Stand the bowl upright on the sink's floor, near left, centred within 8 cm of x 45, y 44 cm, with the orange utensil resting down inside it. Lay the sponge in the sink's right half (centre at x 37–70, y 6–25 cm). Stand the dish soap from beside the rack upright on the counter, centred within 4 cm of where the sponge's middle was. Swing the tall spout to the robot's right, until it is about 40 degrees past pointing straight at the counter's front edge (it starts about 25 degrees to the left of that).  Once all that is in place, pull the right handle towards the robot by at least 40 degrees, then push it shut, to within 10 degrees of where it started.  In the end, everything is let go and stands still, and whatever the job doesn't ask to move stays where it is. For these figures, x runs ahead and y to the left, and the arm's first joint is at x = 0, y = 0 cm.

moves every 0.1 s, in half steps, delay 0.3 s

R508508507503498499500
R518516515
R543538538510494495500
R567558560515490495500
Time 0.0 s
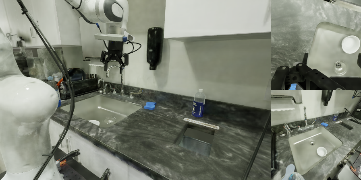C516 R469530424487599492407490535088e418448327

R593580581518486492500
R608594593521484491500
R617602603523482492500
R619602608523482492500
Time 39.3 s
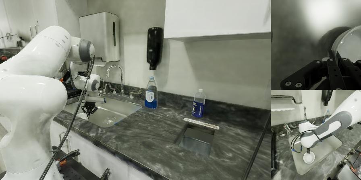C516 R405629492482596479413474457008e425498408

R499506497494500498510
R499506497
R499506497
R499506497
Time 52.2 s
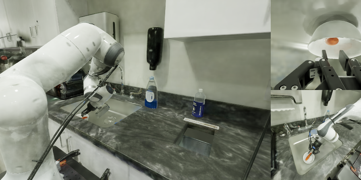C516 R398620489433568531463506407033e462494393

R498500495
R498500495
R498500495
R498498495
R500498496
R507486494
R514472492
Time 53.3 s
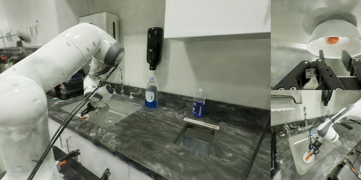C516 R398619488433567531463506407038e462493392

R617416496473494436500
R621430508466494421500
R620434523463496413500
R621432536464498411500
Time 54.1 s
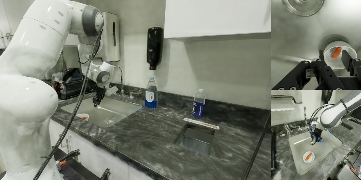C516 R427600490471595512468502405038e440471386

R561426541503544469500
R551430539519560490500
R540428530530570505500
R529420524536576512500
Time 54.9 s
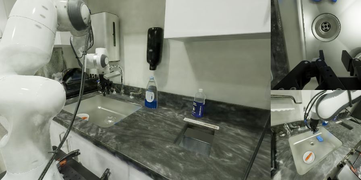C516 R444580502503599513431511429040e429467385

R486396497541580520500
R482398495543580521500
R482404497543578521500
R483410500543578523500
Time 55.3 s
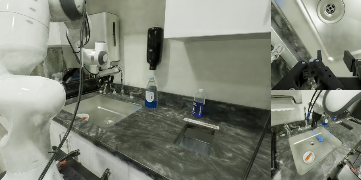C516 R443569504501595530410514459045e428462377

R488422504538568519505
R493432508533558515505
R501452530522538509500
R508470552513522505500
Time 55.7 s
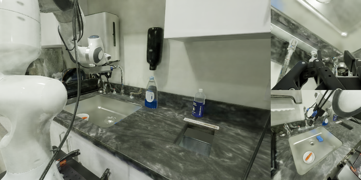C516 R440555506507587549400506505047e424456369

R515486572508510501500
R520498592505504498500
R520508592
R518512586
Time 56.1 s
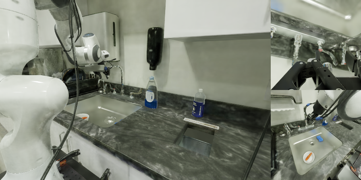C516 R440551509511583554402500520051e423456368

R513508565
R506500545
R504494529
R501490520
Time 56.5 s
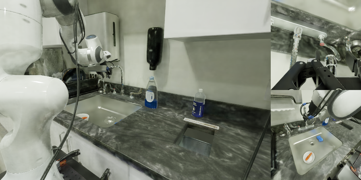C516 R442552518512582555402500522051e423460375

R501488515
R499490513
R499490513
R498492512
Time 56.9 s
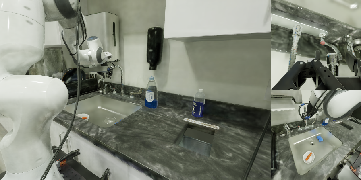C516 R443553521513582556402500522051e423462378

R498496510
R498496510
R499498508
R499496508
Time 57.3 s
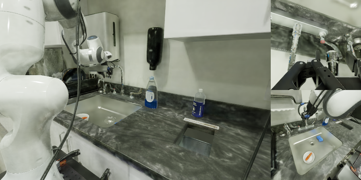C516 R443552522513582556402500522051e423462378

R499496508
R499496508
R499496508
R499496508
R499496508
R500498506
R500500504
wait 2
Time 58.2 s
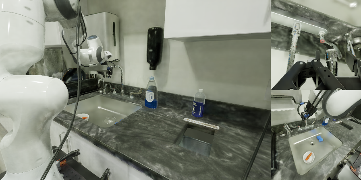C516 R443552523513582556402500522051e423462379

hold
hold
hold
hold
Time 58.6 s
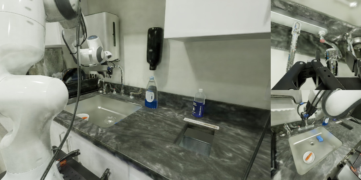C516 R443552523513582556402500522051e423462379

R501500498500500500479
R501500498500500500479
R501500498500500500482
R501500498500500500491
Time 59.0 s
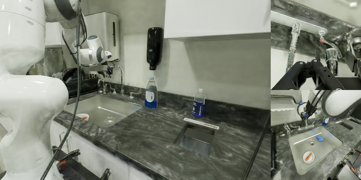C516 R443552523513582556402501522049e423462379

hold
hold
hold
hold
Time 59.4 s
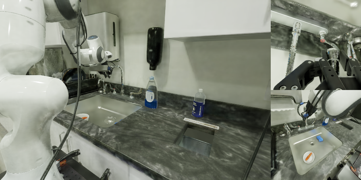C516 R443552523513582556402501522029e424462379

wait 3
R506500490
R512500481
R520500469
R526498461
R529496453502502501500
R537494448
R544494446
R550494449
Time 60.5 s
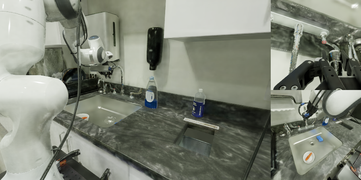C516 R445552521512583555402500522029e424462378

R556494451
R559494454503504497500
R563492460505504498500
R563492464505504498500
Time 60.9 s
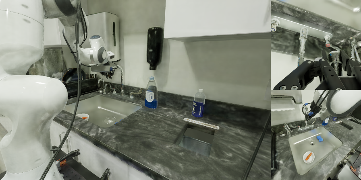C516 R448553516512583554402500522030e425460375

R566492468505504498500
R565490471505504498500
R563490475505504498500
R560490478505504498500
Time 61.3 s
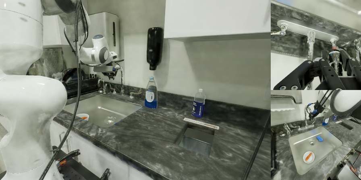C516 R455553511512584554403500523030e427458372

R559490480505504498500
R556490483505504498500
R557490486505502498500
R556490487505502498500
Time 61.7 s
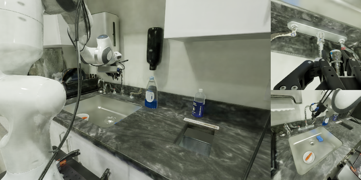C516 R463553509513584553403500525030e429458371

R555490491505502498500
R552490494505502498500
R537490497505502498500
R526490499
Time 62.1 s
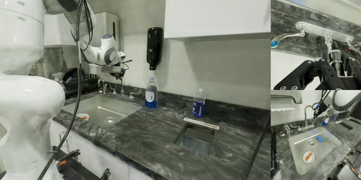C516 R470553507513583553403499525030e431458371

R518492503
R514492503
R514492503
R514492503
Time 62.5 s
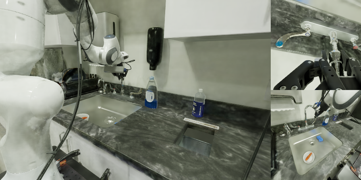C516 R473553507513583554403499525030e432458371

R514492503
R514492503
R514492503
R512494502
R508496501
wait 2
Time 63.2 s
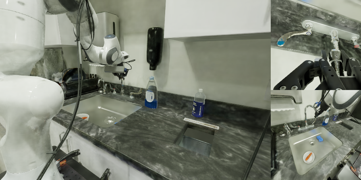C516 R474552507514583555403499526030e432458371

hold
hold
hold
R498500499500500500525
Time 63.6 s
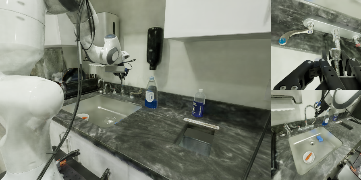C516 R475552507515582555403500526030e432458370

R500500500500500500525
R500502500500500500522
R496502499498500499513
R491504486
R485504473
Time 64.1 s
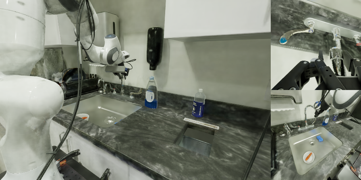C516 R476551507515582556404500526046e432458370

R477504444
R470502418
R483506405500504500500
R501510404503508499500
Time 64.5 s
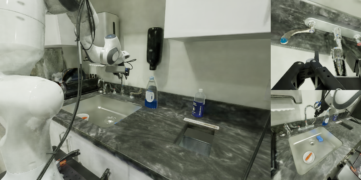C516 R476552507515582556404500527054e432458370

R542526413507516498500
R576542424510524497500
R602558469512524496500
R613568512513522494500
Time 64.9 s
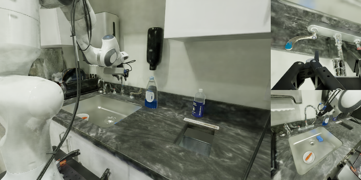C516 R476553498518580557404500529054e431455365

R609574568515516495500
R605578611515510495500
R594576635512506496500
R588572639512504496500
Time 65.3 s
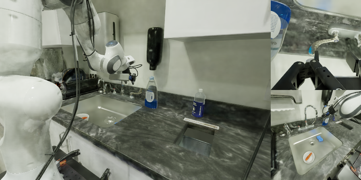C516 R492559491527576559409501540054e435457367

R566562622510502497500
R548554604507502498500
R533548586
R522544575
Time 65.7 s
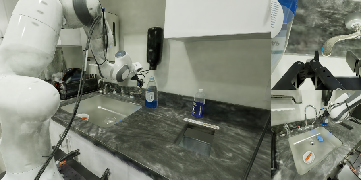C516 R508570507532571562411501545054e444470383

R519540563
R513538554
R506528541
R501518530
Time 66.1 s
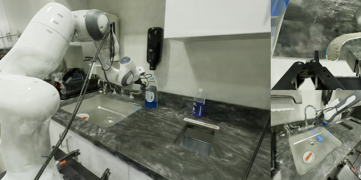C516 R513575515533570564411500546054e448479390

R496510522
R492506516
R490504513
R489506511
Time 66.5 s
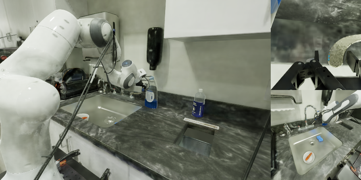C516 R515579519533569564411500546054e450484394

R489508511
R487508510
R487508510
R487508510
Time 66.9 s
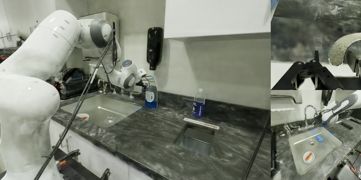C516 R515579520533569565411500546054e450484394

R487508510
R487508510
R490508509
R493506508
R496502505
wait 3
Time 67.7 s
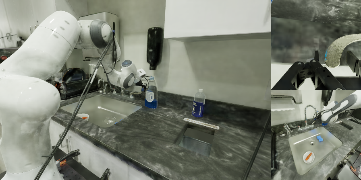C516 R514579521533570564411501545054e450485394

R500502500499500502460
R500502500500500500460
R500502500500500500460
R500502500500500500460
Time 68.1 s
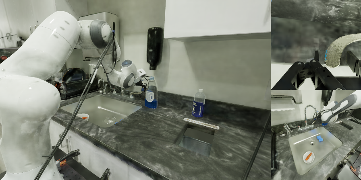C516 R514579521532570564411501545051e450485395

R501502498500500500467
R501502498500500500467
R501502498500500500467
hold
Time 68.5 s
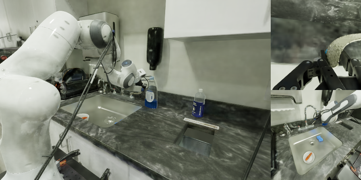C516 R514579521532570564411500545033e449485395

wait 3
R500502494501504503490
R498502489504510506490
R496502481506520511490
R494502472508526514490
R491502467509530516490
R488502459509532516470
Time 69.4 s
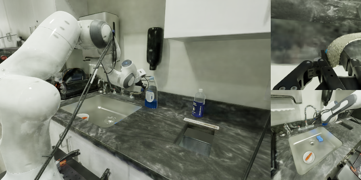C516 R514579521533570564413497548032e449485395

R484502453510532519471
R479504449510532519471
R476504446510532519472
R473504442507532520490
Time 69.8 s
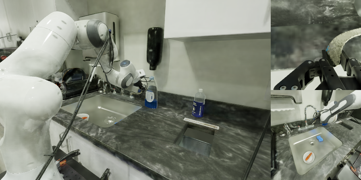C516 R514579520537569563421487560028e445485397

R469504441507532520490
R465504441507532522490
R461504440508534523490
R457504440510534523490
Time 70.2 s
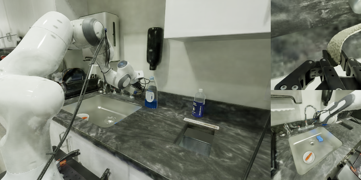C516 R514579518540568561431479569027e440484398

R454504441512536524490
R451504444514536525490
R448504446513536527490
R445504449514536525490
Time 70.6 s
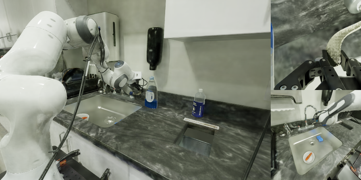C516 R512579514544568558443471577028e434483399

R442504452514536525490
R440504455514534525490
R443504463513530522490
R448504469511526521490
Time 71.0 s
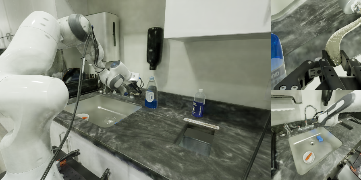C516 R509579509549568555462460583029e425483399

R456504476509518516490
R462504481506510513490
R467504485503506510490
R469504486503504510490
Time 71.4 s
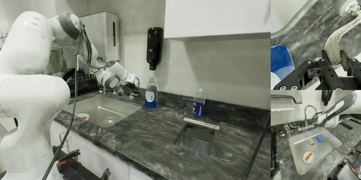C516 R506579506551568553474454585030e418482399

R468504488503504510490
R468504488501504509490
R468504488501504509490
R470504488501502509490e492484488
